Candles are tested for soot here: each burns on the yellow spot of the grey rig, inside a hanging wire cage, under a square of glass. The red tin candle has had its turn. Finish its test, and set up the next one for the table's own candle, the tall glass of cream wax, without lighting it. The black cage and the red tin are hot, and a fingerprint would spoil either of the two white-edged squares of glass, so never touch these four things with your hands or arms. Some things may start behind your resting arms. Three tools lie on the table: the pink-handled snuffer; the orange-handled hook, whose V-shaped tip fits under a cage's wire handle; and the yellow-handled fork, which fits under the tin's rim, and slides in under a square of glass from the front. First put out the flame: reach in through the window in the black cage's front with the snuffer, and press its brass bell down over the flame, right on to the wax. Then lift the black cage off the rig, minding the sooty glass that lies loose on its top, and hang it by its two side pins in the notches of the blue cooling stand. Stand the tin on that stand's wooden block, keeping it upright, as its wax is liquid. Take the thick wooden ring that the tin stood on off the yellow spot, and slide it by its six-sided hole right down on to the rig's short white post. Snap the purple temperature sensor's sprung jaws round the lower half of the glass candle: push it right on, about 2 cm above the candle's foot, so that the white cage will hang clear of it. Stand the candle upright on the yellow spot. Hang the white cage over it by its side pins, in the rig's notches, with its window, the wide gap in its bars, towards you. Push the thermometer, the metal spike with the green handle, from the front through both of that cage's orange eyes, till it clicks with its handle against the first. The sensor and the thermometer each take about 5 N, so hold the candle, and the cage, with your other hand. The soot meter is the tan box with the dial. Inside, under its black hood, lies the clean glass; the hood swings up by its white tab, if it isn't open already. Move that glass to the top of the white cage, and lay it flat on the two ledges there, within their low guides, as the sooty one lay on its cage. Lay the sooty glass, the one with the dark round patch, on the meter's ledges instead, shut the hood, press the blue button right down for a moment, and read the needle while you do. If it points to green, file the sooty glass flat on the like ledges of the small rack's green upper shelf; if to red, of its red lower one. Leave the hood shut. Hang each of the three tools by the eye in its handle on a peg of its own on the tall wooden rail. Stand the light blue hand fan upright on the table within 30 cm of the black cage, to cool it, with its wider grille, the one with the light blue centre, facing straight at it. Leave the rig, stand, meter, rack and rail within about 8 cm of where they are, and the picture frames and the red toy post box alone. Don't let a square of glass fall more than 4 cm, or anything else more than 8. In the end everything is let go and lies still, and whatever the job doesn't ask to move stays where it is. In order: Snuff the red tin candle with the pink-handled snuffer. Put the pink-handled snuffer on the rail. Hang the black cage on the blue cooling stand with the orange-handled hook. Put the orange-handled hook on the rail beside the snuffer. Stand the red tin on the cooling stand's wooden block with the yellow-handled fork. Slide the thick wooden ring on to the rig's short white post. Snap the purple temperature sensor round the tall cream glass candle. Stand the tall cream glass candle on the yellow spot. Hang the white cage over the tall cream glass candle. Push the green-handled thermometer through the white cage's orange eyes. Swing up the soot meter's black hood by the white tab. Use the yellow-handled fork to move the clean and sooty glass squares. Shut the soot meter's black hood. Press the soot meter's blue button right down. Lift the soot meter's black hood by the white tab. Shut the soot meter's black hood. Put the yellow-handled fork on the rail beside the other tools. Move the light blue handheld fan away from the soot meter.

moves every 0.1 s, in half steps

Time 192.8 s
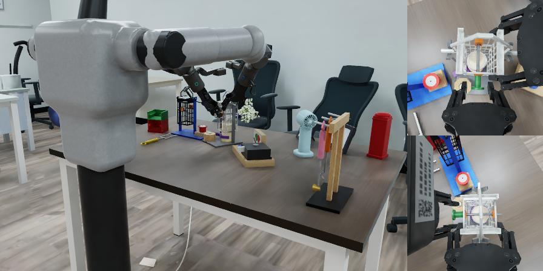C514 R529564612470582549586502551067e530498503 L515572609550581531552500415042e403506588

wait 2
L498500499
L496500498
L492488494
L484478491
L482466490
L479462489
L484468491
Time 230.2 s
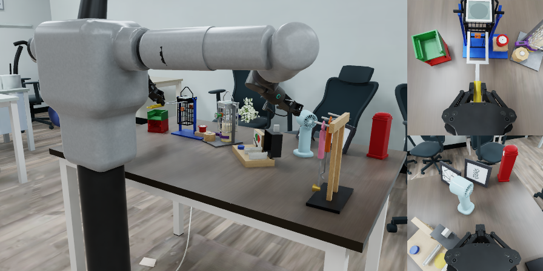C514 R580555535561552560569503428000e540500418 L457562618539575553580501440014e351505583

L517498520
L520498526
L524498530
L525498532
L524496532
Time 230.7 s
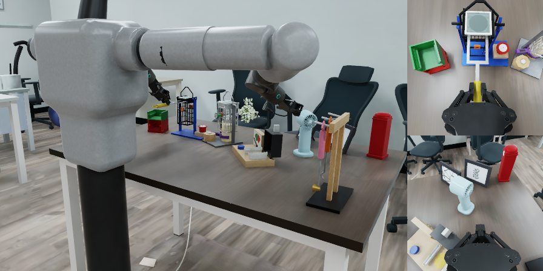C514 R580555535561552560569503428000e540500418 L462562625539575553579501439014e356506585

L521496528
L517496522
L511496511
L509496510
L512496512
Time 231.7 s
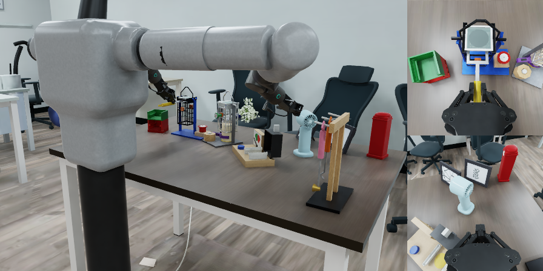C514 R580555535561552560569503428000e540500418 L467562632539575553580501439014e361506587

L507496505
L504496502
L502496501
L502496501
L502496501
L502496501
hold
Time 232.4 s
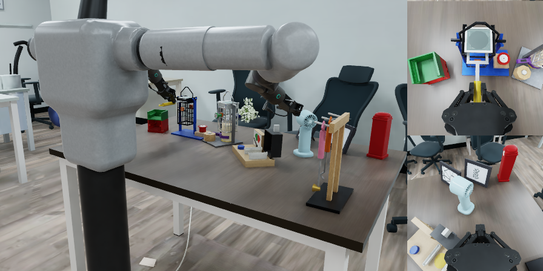C514 R580555535561552560569503428000e540500418 L467562632539575553580501439014e362506587

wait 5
L503498499
L503496499
L500494500
L499494502
L499492502
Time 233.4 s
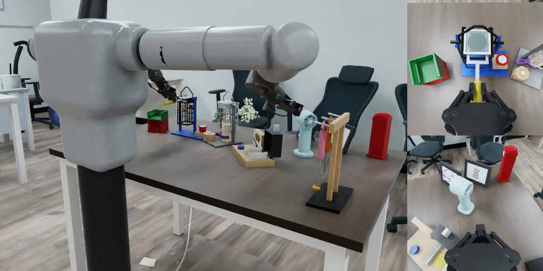C514 R580555535561552560569503428000e540500418 L468560632540575553579501439014e362505587

L500490500
L500488500
L500486500
L498486499
L498488499
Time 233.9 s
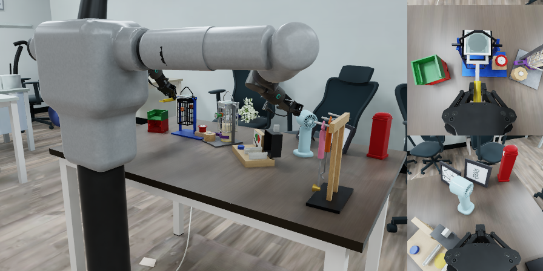C514 R580555535561552560569503428000e540500418 L468557632540575553579501439014e362504588

L498492499
L498494499
hold
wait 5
L498500499
L497500497
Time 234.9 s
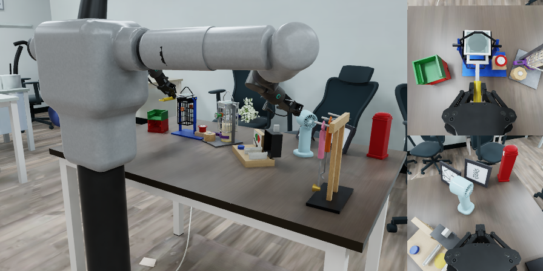C514 R580555535561552560569503428000e540500418 L468556632540575553579501439014e362504587

L491500490
L487500484
L483500478
L481500473
L475500466
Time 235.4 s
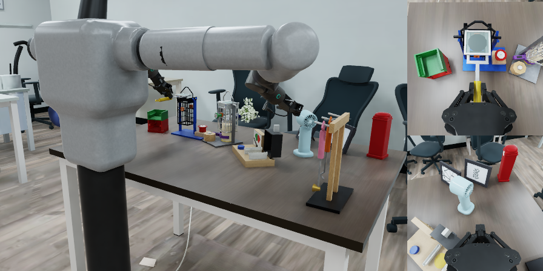C514 R580555535561552560569503428000e540500418 L463556626539575553579501439014e358504586

L473502461
L477504458
L480504455
L492508451499504502490
L505512448499508502490
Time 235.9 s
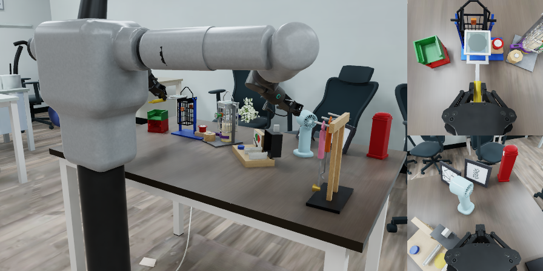C514 R580555535561552560569503428000e540500418 L459556615540575552579501438014e353504584

L520516443498512499490
L529520441498514499490
L540524441499516502490
L546526441499516502490
L536520455498512499490
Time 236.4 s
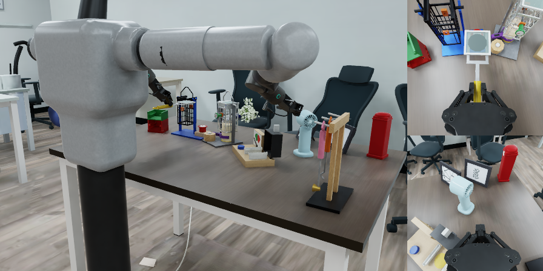C514 R580555535561552560569503428000e540500418 L468560602546575547570501429014e359505586

L536520456500512500490e532494511
L542522451500514500490e542494513
L538518455499514502490
L539518458499514502490
L545520454500516500490
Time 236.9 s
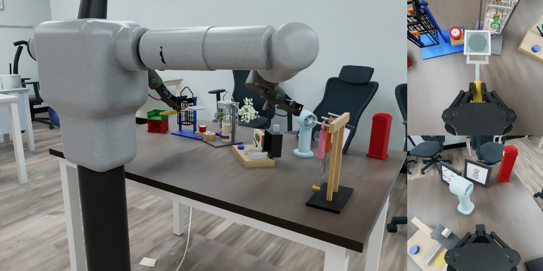C514 R580555535561552560569503428000e540500418 L478564591551575541561501421014e368506589

L538520457498512499490
L538522457497512501490
L544522451499514502490
L538520457499512502490
L537520459500512500490e544496503
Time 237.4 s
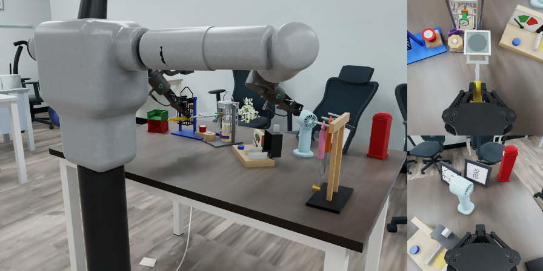C514 R580555535561552560569503428000e540500418 L488568580556575535552501415014e379508590

L544522453500514500490e551496502
L537518459500514500490
L539518460500512500490
L544524453499514502490
L538522455499514502490
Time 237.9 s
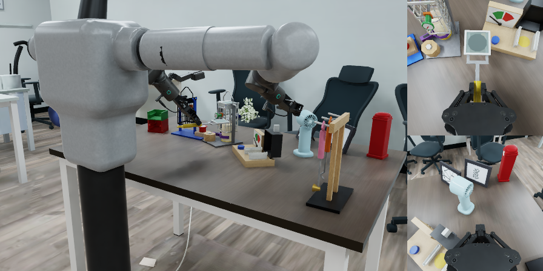C514 R580555535561552560569503428000e540500418 L498572568560575528541501409014e391509590

L537520459500512500490
L544522453500514500490
L538522457499512502490
L537522459499512502490
L544522451500514500490
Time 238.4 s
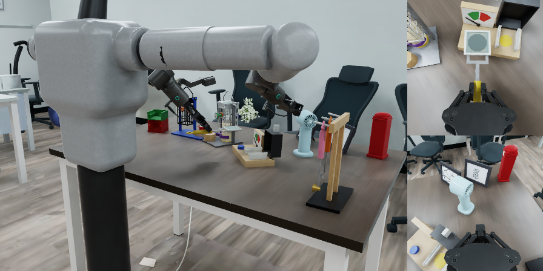C514 R580555535561552560569503428000e540500418 L509576558563575521530501405014e401511588

L535520458499512502490
L537524459499512502490
L544526458500514500490
L527520468499510502490
L524520480499506502490
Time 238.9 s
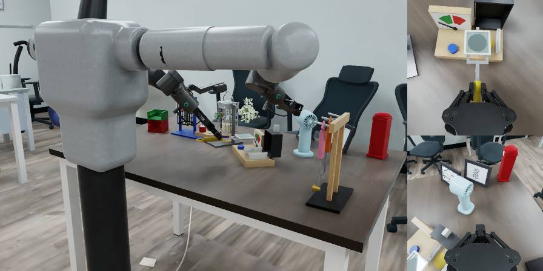C514 R580555535561552560569503428000e540500418 L518581549564575514521501402014e411513584

L531524478500506500490
L522520479
L518520488499504502490
L520520493
L516520494500504500490
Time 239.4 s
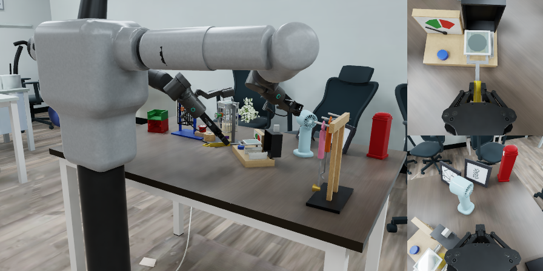C514 R580555535561552560569503428000e540500418 L524585545565575512517501401014e416515582

L513518495
L509518499
L509516499
L505512498
L507510499
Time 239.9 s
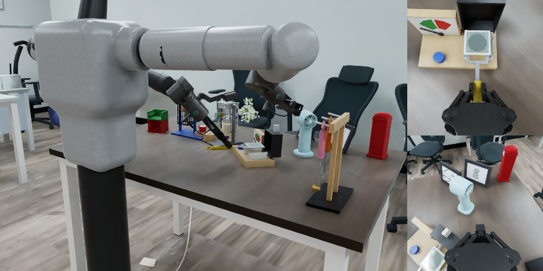C514 R580555535561552560569503428000e540500418 L526587545565575511516501401014e418516581

L509512499
L507512499
L503510499
L501506498
L501504498e499512497
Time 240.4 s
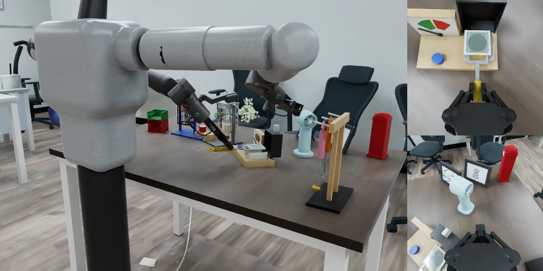C514 R580555535561552560569503428000e540500418 L527589545565575511516501401014e419517580

L501504498e499512497
hold
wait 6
L500502500
L500506500
L498510499
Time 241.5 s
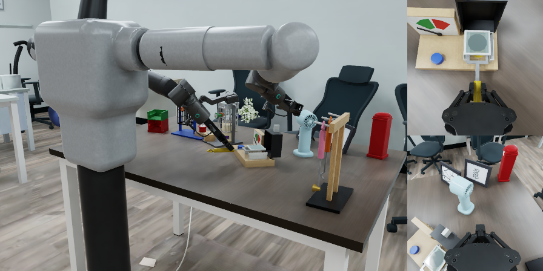C514 R580555535561552560569503428000e540500418 L527590545565575511516501401014e419519580

L499512497
L500514496
L497516497
L496520494
L493522495
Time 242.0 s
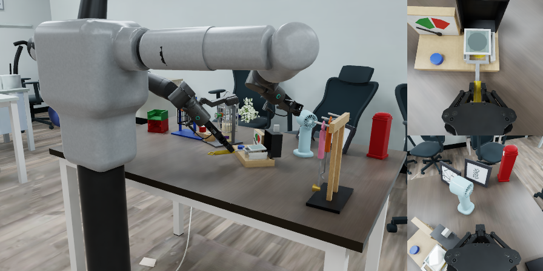C514 R580555535561552560569503428000e540500418 L528591546566575511516501401014e419520579

L493522495
L493520495e498518495
L493518495e498518495
L494514493
L493510495
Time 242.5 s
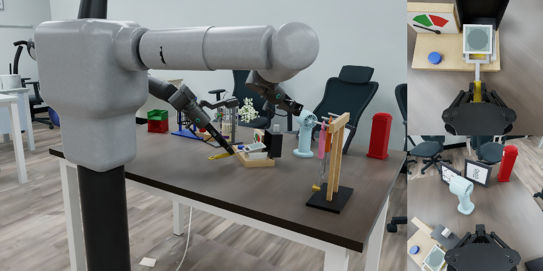C514 R580555535561552560569503428000e540500418 L528593546566575511516501401014e418522579

L493510495
L493508495
L493508495
L493508495
L493508495
L493508495
L495508496
L495508496
L497506497
L497506497
L497506497
L497504497
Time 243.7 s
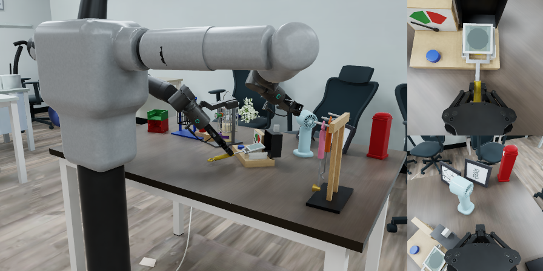C514 R580555535561552560569503428000e540500418 L527595545564576511516501401014e418522579

hold
L506492502
L506492502
L506492502500498500490
L506490502
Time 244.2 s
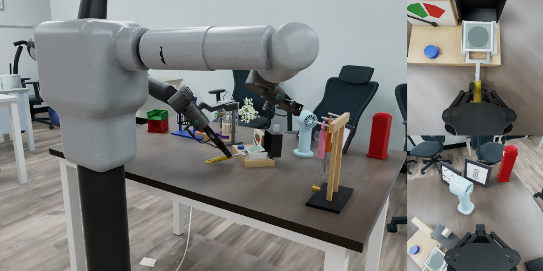C514 R580555535561552560569503428000e540500418 L526596545563577511516500401014e418523579

L508486501499500502490
L508486501498500504490
L512482503500500504490
L510484502500500506490
L512482503500500506490
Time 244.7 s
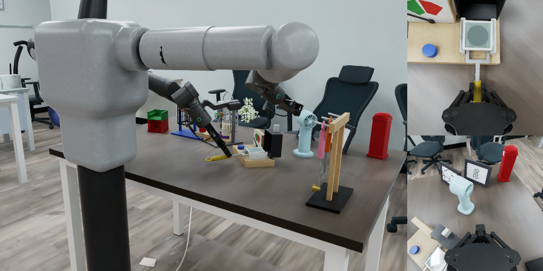C514 R580555535561552560569503428000e540500418 L525595544557582509515500401014e420521578

L511482505500498506490
L511482505500498506490e511498494
L511482505500500506490e509500493
L510484502498500506490
L510484502500500506490
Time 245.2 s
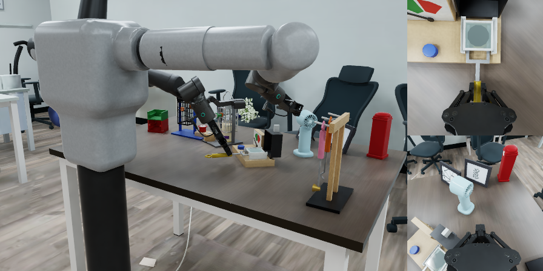C514 R580555535561552560569503428000e540500418 L525594545549587508515500401014e423520576

L510484502500500506490
L512484503498498504490
L509486504
L510488502502500501490
L508488501
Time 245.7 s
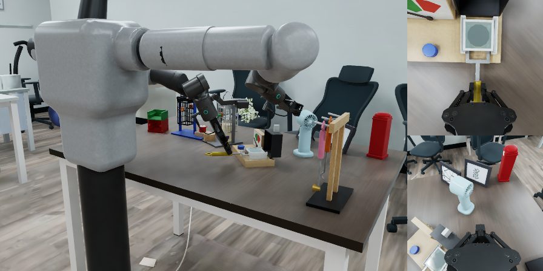C514 R580555535561552560569503428000e540500418 L525593545545589507515500401014e425519575

L510488502
L507490503
L507490503
L508490501
L508490501
L508490501
L508490501
L508490501
L506492502
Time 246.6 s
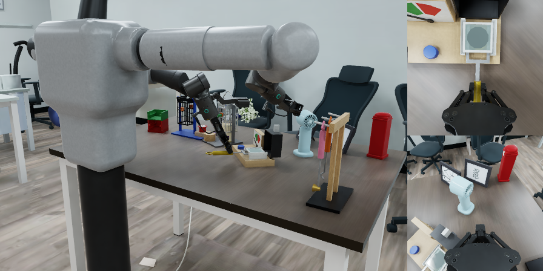C514 R580555535561552560569503428000e540500418 L526592545545589507515500401014e426518575

L504496502
L504498502
hold
hold
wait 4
L500502500
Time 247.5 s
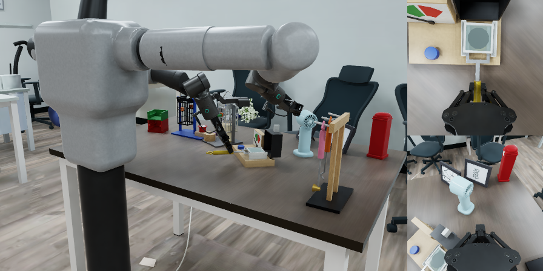C514 R580555535561552560569503428000e540500418 L526592545546589508516500401014e426518575

L500504500
L498508499
L498510499
L498512499
L498512499e494516498
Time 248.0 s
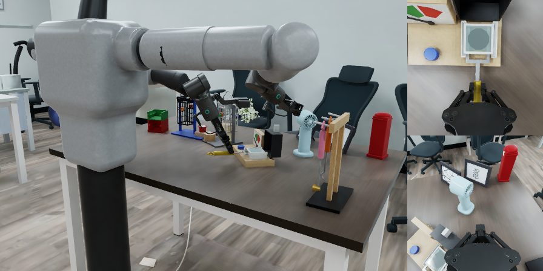C514 R580555535561552560569503428000e540500418 L527593545546588508516501401014e426519575

L496510498e494518498
L496508498
L497504501
L497504501
L496502500
L497502501
hold
L496502500
L496502500
L497502501
L497502501
L498502499
L496502498
L497502501
L497502501
R500502506499498502500 L492502499
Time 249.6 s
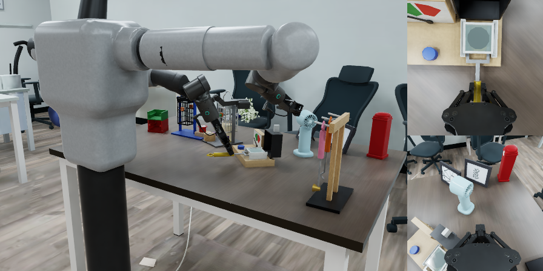C514 R580555535561552560569503428000e540499419 L527594545546588508516501401014e425521575

R497502512497498503500 L488502497
R496506524491496507500 L477504497
R495508537487494510500 L471504497
R493510553481492514500 L459504494
R488514564478490517500 L450504490
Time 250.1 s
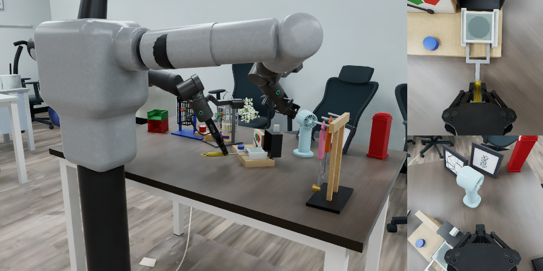C514 R577559544551566555573502431000e544495430 L521594544546588508516501401014e421521577

R493514562481492514500 L443504491
R495522552484494513500 L440504492
R495532537487496510500 L438498504498496499490e449510524
R498536525491496505500e507512540 L435494514498494499490e442506524
R500532511495498502500e505518519 L437486530499490502490
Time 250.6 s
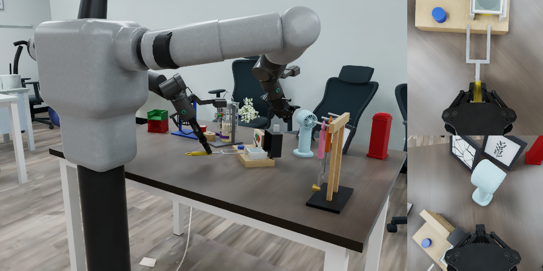C514 R576566554542576549576500435000e548492445 L506593545546588509519500402014e409522583

R498526504 L441480536499490502490
R499516502 L458480532500492500490
R499510502 L458480537500490500490
R502508501 L454476543500488500490
R500508500 L450474551503488499490
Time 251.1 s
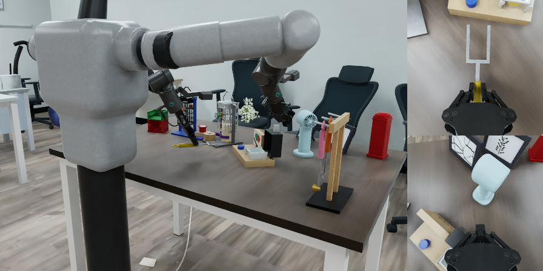C514 R575569554542576549576500435000e548493447 L494587556545588513529500404014e396519588

R500506500 L451474549501488498490e444466515
L449474548500486500490e443464513
L449476550502488501490
L449476548500488500490
L453476545500488500490
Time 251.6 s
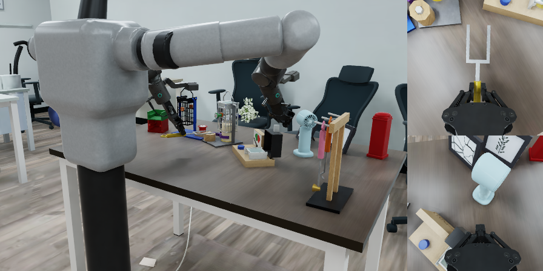C514 R575570554542577549576500435000e548493447 L482581568543588518540500408014e382513590

L460480538502490501490
L472486525501494503490
L479488519499496502490
L479490519500496500490
L480492516500496500490e477480499
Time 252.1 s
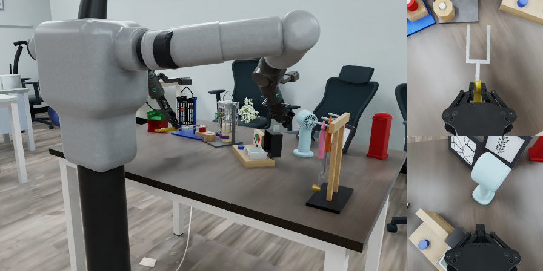C514 R575570554542577549576500435000e548493447 L476577574542588521545500411014e374510590

L485494511e483480499
L486494512500498500490
L485498509
L486498507499498502490
L486496507501496503490
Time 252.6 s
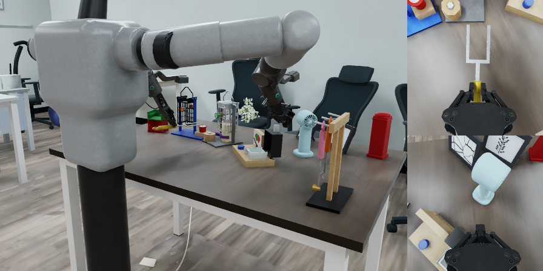C514 R575570554542577549576500435000e548493447 L473576577541588522547500412014e371507590

L488496508
L492498503
L496500500
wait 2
R498498499
R494498498
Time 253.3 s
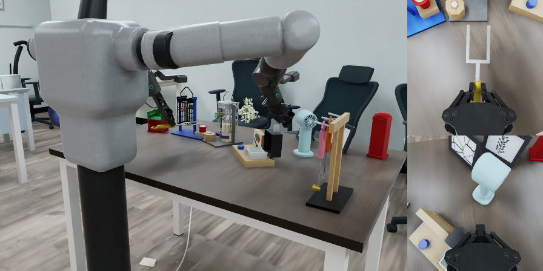C514 R575570554542577549576500435000e548493447 L472576578541588523548500412014e370507589

R486496498
R480494496
R466492494
R457488493
R441490490
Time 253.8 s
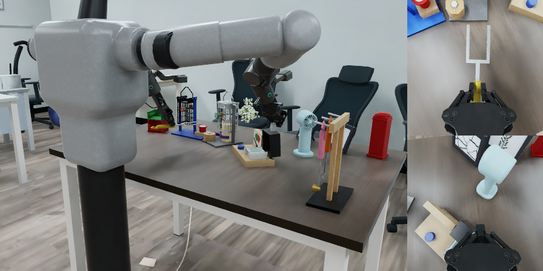C514 R568569552543576548575499434000e548493446 L472576578541588523548501412014e370507589

R433494489
R427502489
R426508486e501520498
R449510492e502520496
R451518492
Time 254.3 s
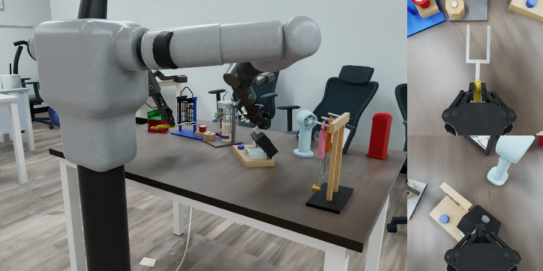C514 R553570550542576549576500434000e548496446 L472576578541589523548501412014e370507589

R446526490
R452524491
R460530492
R461534494
R464532492
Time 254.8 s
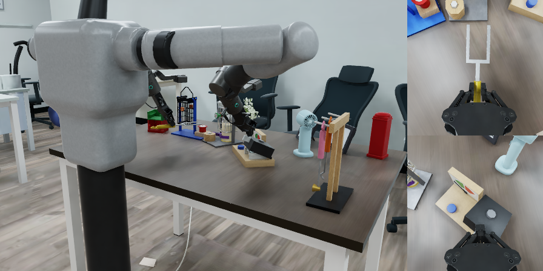C514 R542577548542576549576500435000e549498451 L472576578541589523548501412014e370507589

R473526493
R477524497
R477524497
R482520497
R484516496
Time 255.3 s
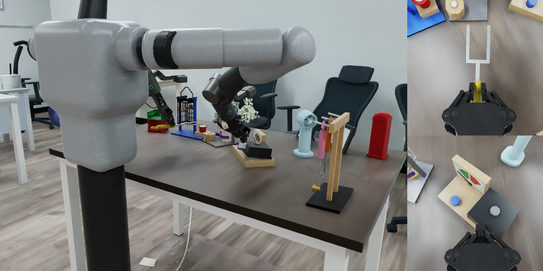C514 R537583548542576549576500435000e549501455 L472576578541589523548501412014e370507589

R486514496
R491508496
R493508497
R490510498
R490510498e499492513
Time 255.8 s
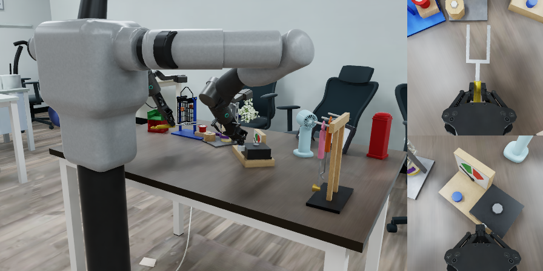C514 R535585548542576549576500435000e549502457 L472576578541589523548501412014e370507589

R493508497e500488511
R494504498
R496504498
R497504497
R497504497
R497504497
R497504497
R497504497
R497504497
R497504497
R497504497
R497504497
R497504497
R498504495
R500504496
R497498497
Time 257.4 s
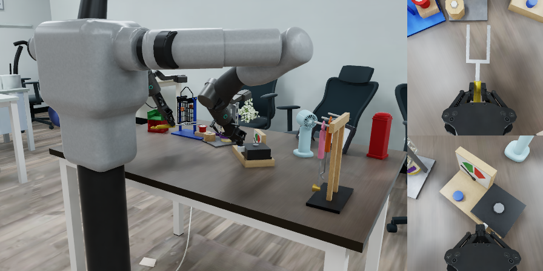C514 R534585548542576549576500435000e549500459 L472576578541589523548501412014e370507589

R493492495
R492484508501500503500
R495476522504500500500
R501472550508500497500
R503476566511500494500
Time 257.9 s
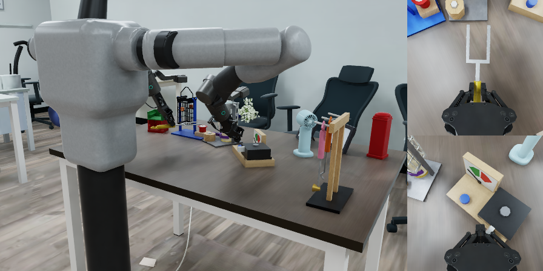C514 R533582554542575551576501435000e548500463 L472576578541589523548501412014e370507589

R510490574514500493500
R515506572512500492500
R515508556509502493500e488504549
R516516546508502492500e488506545
R518522540506500490500
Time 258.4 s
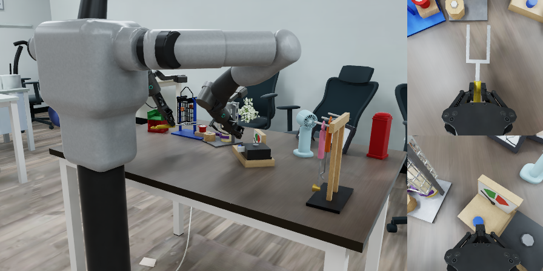C514 R535585569547567557576502435000e546502475 L472576578541589523548501412014e370507589

R514522528503500493500
R509522515
R509522510503500497500
R508520508
R506518502
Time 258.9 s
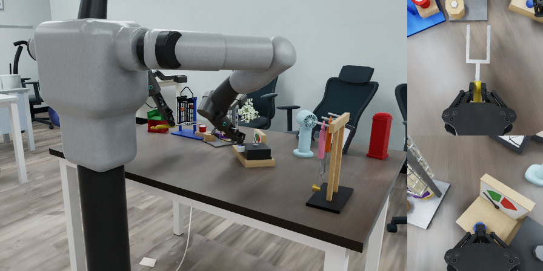C514 R537591572549565558576501436000e545506479 L472576578541589523548501412014e370507589

R505512504
R503512503
R502508501
R502508501
R502510501
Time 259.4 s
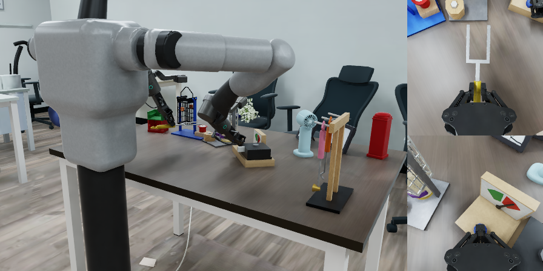C514 R538593573549564559576501436000e544507480 L472576578541589523548501412014e370507589

R501512498
R500512496
R499512493e497496507
R499512491e497496507
R499512491
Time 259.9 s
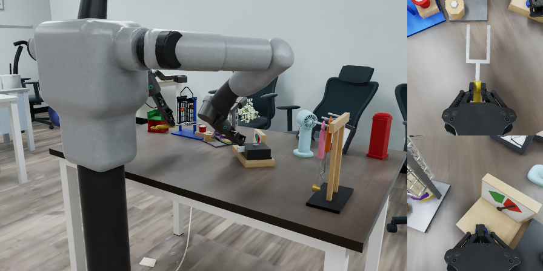C514 R538593573549563560577502436000e544507481 L472576578541589523548501412014e370507589

R499512491
R499512491
R499512491
R499512491
R499512491
R500512489
R500512489
R499512491
R499512491
R500512489
R500514489
R498514490
R498516490
R500518489
R498518488
R498520488
R499520487
R499520487
R497520486
R497520486
R497520486
R498520484
R498520484495502502500
R497520486
R497520486493500501500
R498520484495500502500
